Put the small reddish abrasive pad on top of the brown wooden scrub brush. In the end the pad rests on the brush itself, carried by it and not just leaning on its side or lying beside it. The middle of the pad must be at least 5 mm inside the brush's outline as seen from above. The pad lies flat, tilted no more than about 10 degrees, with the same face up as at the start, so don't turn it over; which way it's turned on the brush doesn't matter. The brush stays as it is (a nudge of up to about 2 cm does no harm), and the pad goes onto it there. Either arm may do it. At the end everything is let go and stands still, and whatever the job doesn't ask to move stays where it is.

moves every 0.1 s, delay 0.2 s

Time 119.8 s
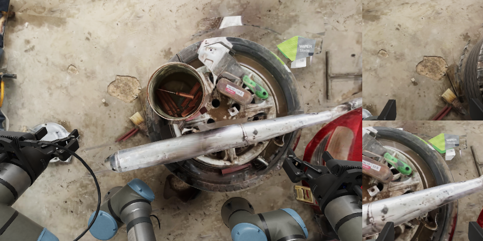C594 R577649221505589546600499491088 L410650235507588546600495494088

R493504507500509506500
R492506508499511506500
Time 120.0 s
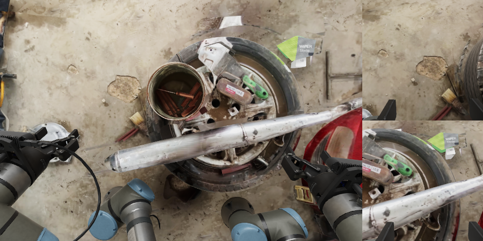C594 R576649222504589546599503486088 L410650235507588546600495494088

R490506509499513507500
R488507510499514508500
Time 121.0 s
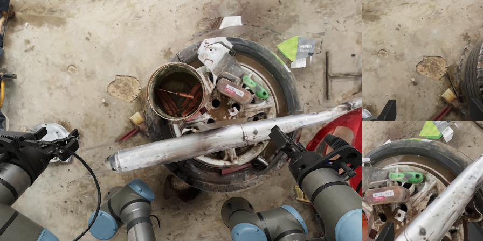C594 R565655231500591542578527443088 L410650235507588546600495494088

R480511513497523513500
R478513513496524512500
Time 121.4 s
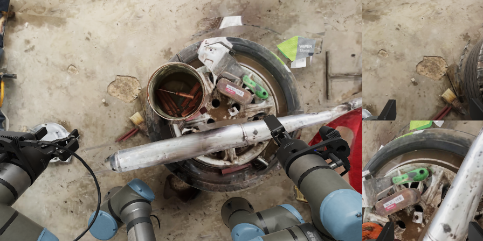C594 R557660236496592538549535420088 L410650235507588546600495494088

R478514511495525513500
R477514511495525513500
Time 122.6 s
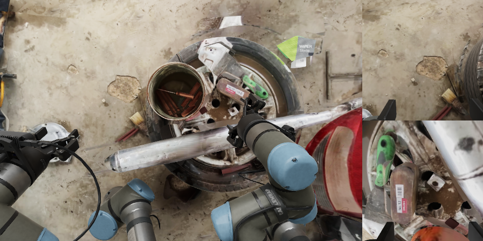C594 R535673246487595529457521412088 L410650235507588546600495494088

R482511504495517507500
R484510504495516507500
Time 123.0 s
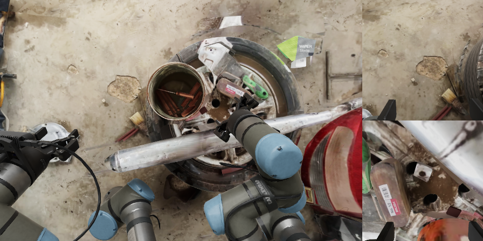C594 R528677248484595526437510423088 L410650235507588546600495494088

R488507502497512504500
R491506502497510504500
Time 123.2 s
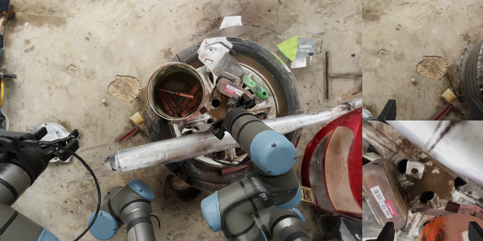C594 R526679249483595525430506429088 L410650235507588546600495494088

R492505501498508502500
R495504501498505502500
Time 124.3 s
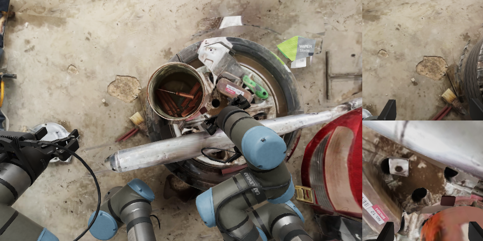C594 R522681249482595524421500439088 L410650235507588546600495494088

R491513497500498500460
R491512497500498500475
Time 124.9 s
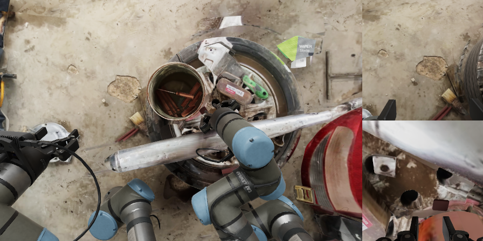C594 R517687248481595523422500437033 L410650235507588546600495494088

R494509498
R495509498
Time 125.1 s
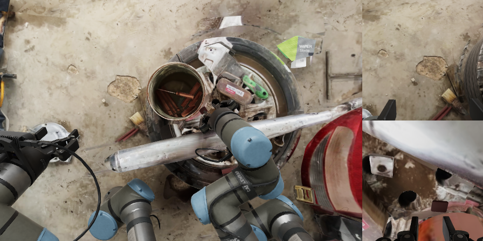C594 R517688248481595523423500436033 L410650235507588546600495494088

R496508499
R496508499
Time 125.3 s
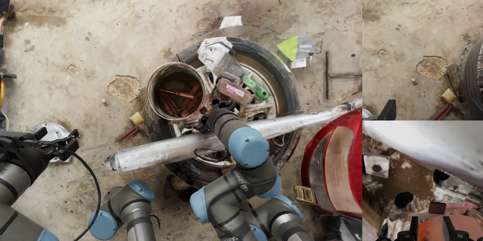C594 R516689248481595523423500436033 L410650235507588546600495494088

R496507499
R498504499
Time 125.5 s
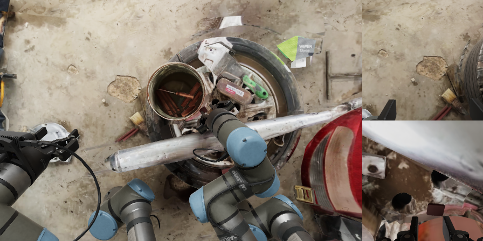C594 R515691247481595523423500436033 L410650235507588546600495494088

R498504499
R499504499
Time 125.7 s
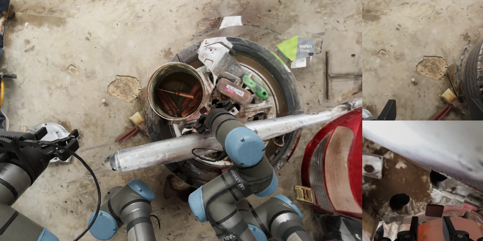C594 R514692247481595523423500436033 L410650235507588546600495494088

R498506499
R498505499
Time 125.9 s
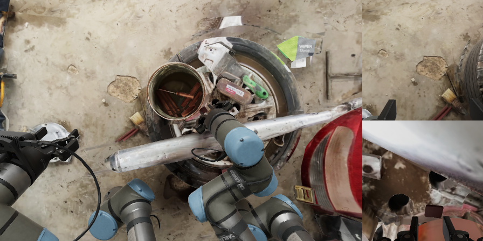C594 R514692247481595523423500436033 L410650235507588546600495494088

R498505500
R498504500
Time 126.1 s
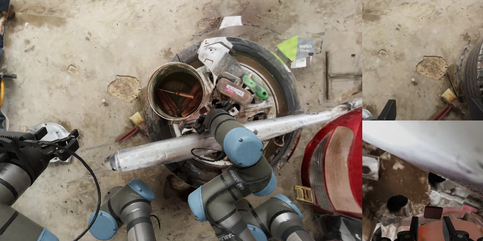C594 R514693247481595523423500436033 L410650235507588546600495494088

R499504500
R499503499
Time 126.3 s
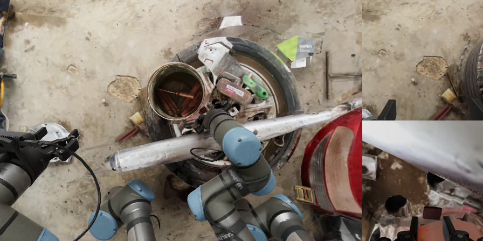C594 R513693247481595523423500436033 L410650235507588546600495494088

R500503499
R499504499
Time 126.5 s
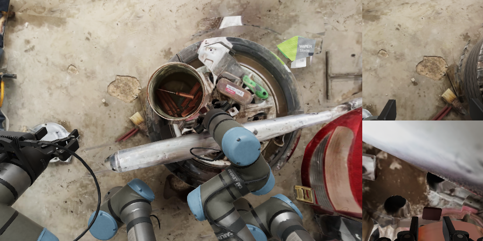C594 R513694247481595523423500436033 L410650235507588546600495494088

R499504500
R499504500
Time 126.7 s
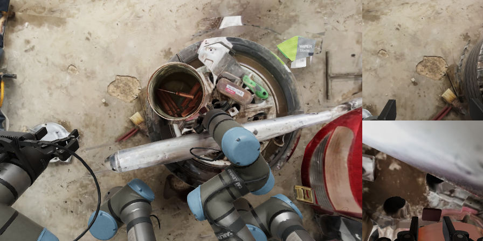C594 R513694247481595523423500436033 L410650235507588546600495494088

R499503500
R499503499
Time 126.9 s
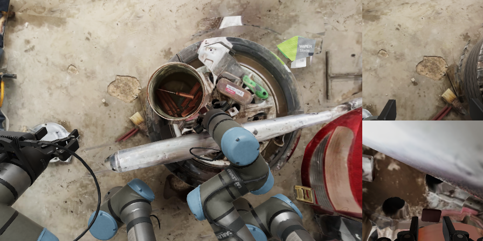C594 R513695247481595523423500436033 L410650235507588546600495494088

R499504500
R500504500
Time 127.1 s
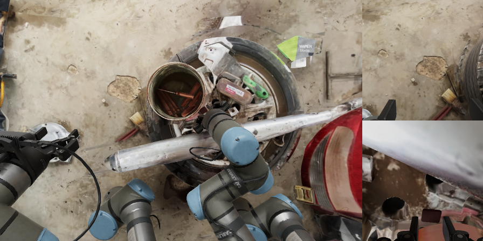C594 R512695247481595523423500436033 L410650235507588546600495494088

R500504500
R500503499
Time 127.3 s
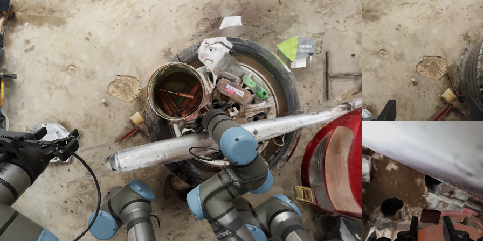C594 R512696247481595523423500436033 L410650235507588546600495494088

R500503500
hold
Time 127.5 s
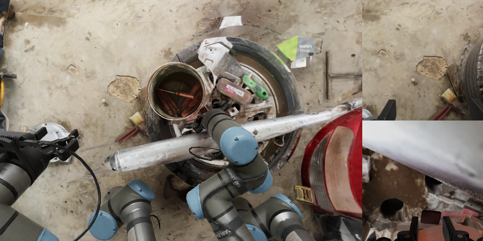C594 R512696247481595523423500436033 L410650235507588546600495494088

hold
hold
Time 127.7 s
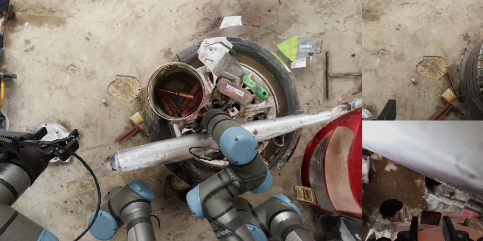C594 R512696247481595523423500436033 L410650235507588546600495494088

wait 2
R500502500
R499503500
R499503500
R499502500
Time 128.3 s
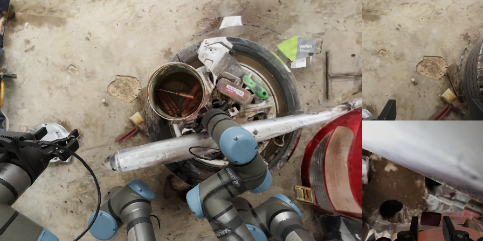C594 R512697247481595523423500436033 L410650235507588546600495494088

R499502501
hold
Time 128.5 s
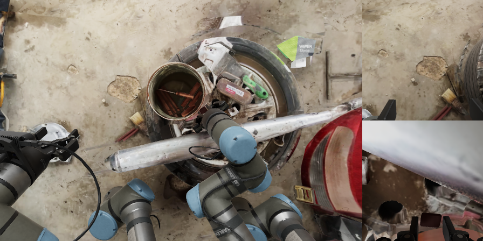C594 R512698247481595523423500436033 L410650235507588546600495494088

hold
R500501500
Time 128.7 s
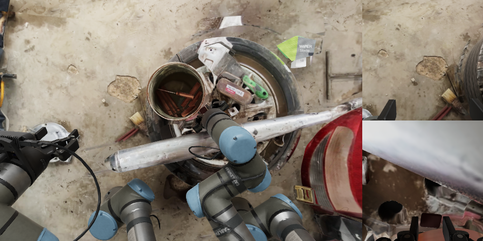C594 R512698248481595523423500436033 L410650235507588546600495494088

hold
hold
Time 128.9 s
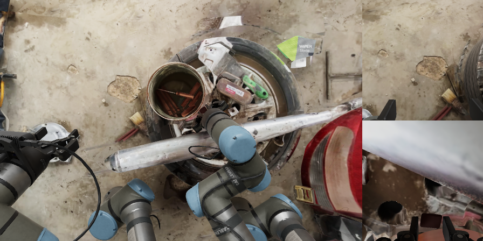C594 R512698248481595523423500436033 L410650235507588546600495494088

hold
hold
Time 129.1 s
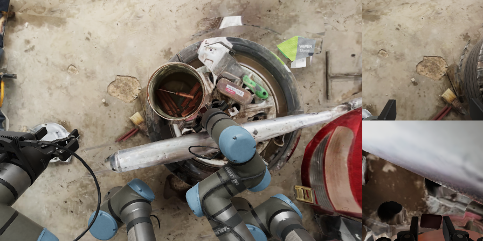C594 R512698248481595523423500436033 L410650235507588546600495494088

R500500500500500500467
R500500500500500500467
R500500500500500500467
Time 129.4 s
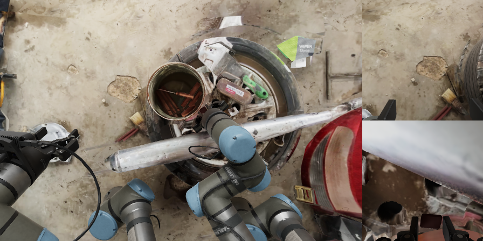C594 R512698248481595523423500436033 L410650235507588546600495494088

R500500500500500500476
R500500500500500500477
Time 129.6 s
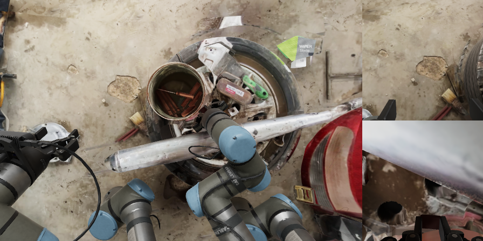C594 R512698248481595523423500436024 L410650235507588546600495494088

R500500500500500500477
R500497499
R501494499
R503489499
R503485501
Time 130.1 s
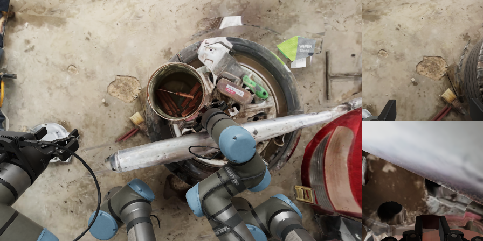C594 R512698247481595523423500436023 L410650235507588546600495494088

R505483502
R505483503
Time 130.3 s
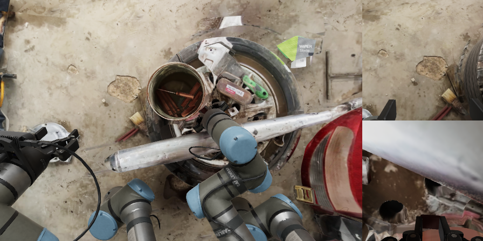C594 R513696247481595523423500436023 L410650235507588546600495494088

R507484504
R507484504
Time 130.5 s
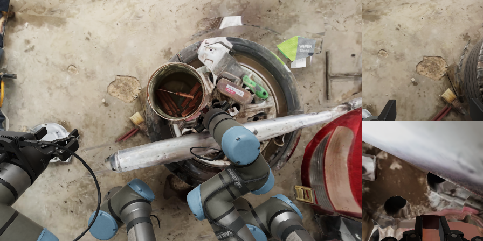C594 R513694248481595523423500436023 L410650235507588546600495494088

R509486505
R509486506
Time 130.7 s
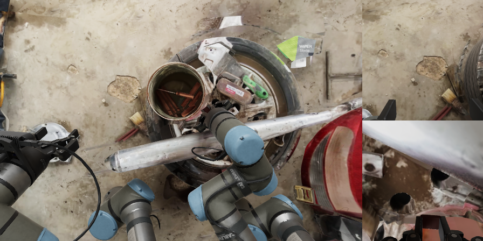C594 R515690248481595523423500436023 L410650235507588546600495494088

R506491505
R502495502
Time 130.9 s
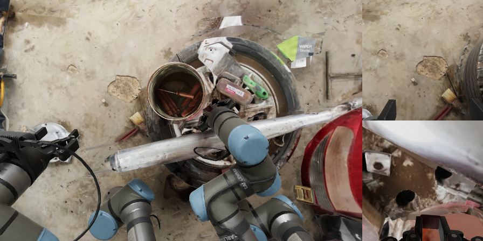C594 R516689249481595523423500436023 L410650235507588546600495494088

hold
hold
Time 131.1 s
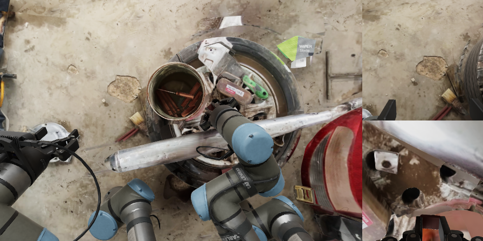C594 R517687250481595523423500436023 L410650235507588546600495494088

R512497510
R540493532
R568490550
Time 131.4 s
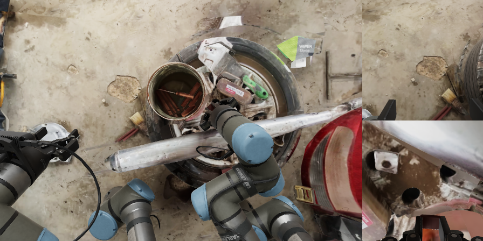C594 R518687250481595523423500436023 L410650235507588546600495494088

R568491546
R538496524
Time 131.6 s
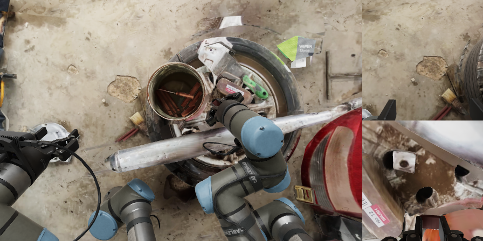C594 R525686256481595523423500436023 L410650235507588546600495494088

R511499507
hold
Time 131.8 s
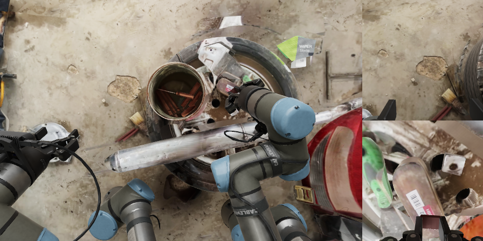C594 R539684265481595523423500436023 L410650235507588546600495494088

hold
hold
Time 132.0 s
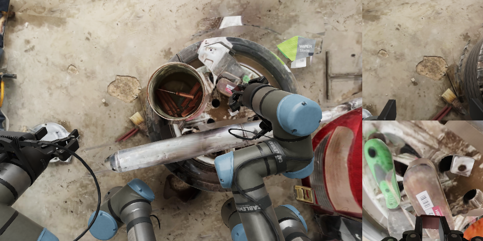C594 R539684265481595523423500436023 L410650235507588546600495494088

R500504500
R500508499
R500511499
R500510499
R500507500
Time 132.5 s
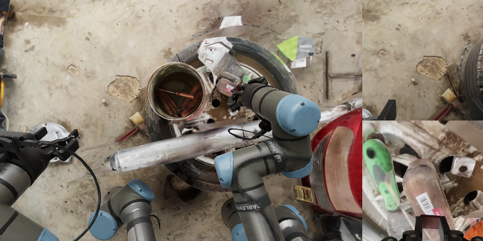C594 R539686264481595523423500436023 L410650235507588546600495494088

R500505499
R500503500
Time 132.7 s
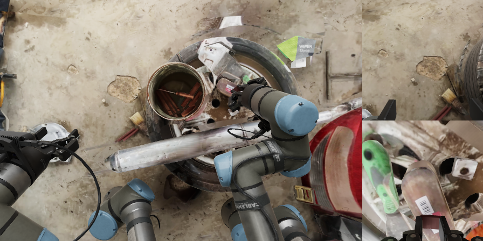C594 R539687264481595523423500436023 L410650235507588546600495494088

R500502500
R500501500500500500532
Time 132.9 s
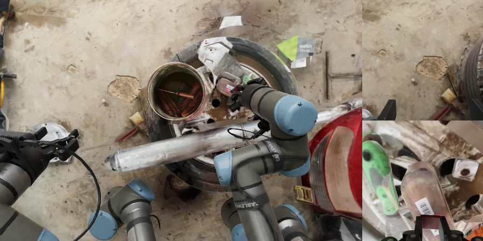C594 R539688264481595523423500436023 L410650235507588546600495494088

R500501500500500500532
R500501500500500500532
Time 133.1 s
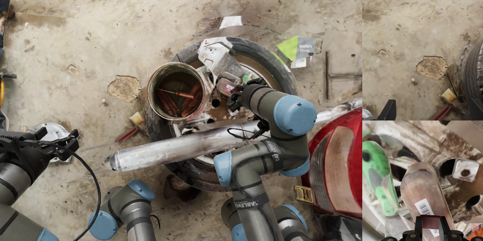C594 R539689264481595523423500436023 L410650235507588546600495494088

R500500500500500500525
R500497500500500500513
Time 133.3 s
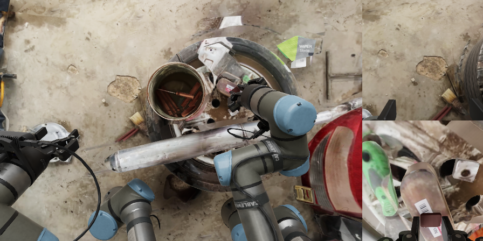C594 R539689264481595523423500436042 L410650235507588546600495494088

R500494500
R500489500
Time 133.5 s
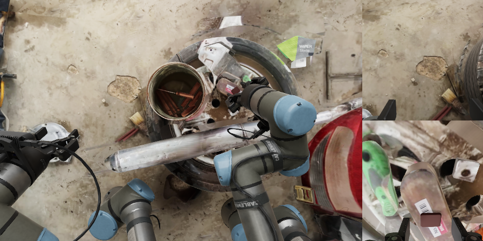C594 R539689264481595523423500436054 L410650235507588546600495494088

R500485500
R500482500
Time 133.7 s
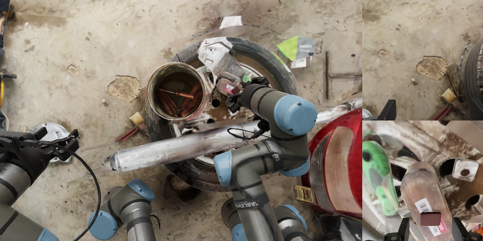C594 R539688264481595523423500436055 L410650235507588546600495494088

R500482500
R500482500
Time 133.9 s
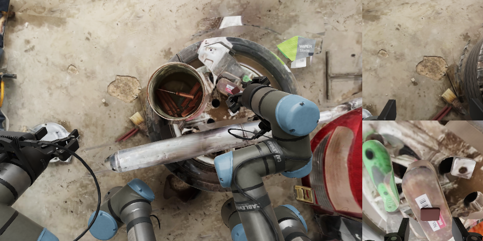C594 R539685264481595523423500436055 L410650235507588546600495494088

R500483500
R500482500
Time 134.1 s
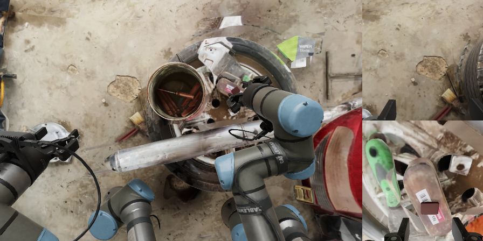C594 R539682264481595523423500436055 L410650235507588546600495494088

R500482500
R500488500
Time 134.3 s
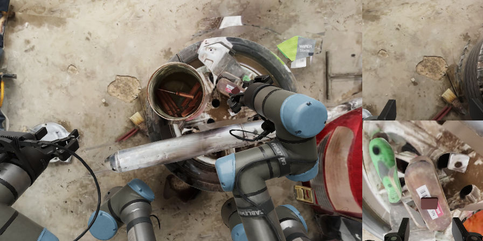C594 R539679264481595523423500436055 L410650235507588546600495494088

R500494500
hold
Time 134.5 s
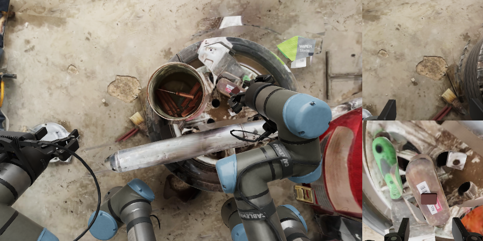C594 R539677264481595523423500436055 L410650235507588546600495494088

hold
hold
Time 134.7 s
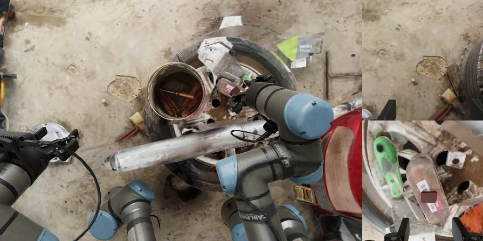C594 R539676264481595523423500436055 L410650235507588546600495494088

hold
hold
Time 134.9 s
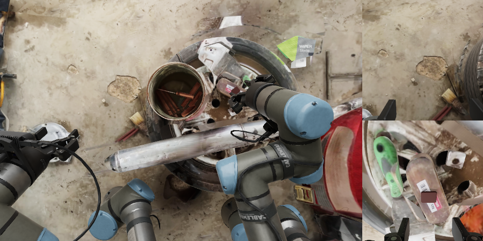C594 R539676264481595523423500436055 L410650235507588546600495494088

hold
hold
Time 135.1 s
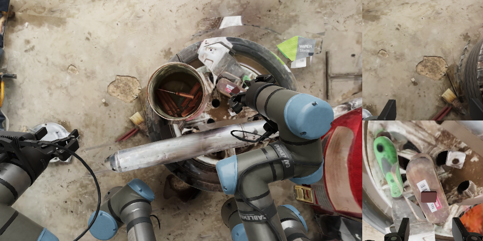C594 R539676264481595523423500436055 L410650235507588546600495494088

hold
hold
